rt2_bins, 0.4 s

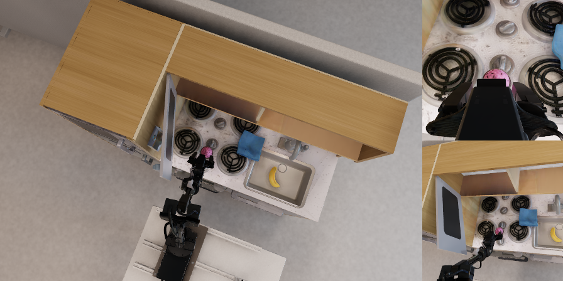R 314 36 149, 66 7 -75, 11 -99 0, 50. Camera 171 -56 1433, 16 6 -98, 33 -94 -1

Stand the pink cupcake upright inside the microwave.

0 129 128 128 128 128 128 0
